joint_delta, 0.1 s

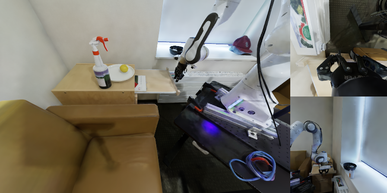R joints -29 39 7 -140 -16 180 -60, 427 -116 -4, 4 7 -100, -79 61 1, 47. Camera 105 623 502, 48 -51 -71, -68 -73 6

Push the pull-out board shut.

R516518526520513510533499
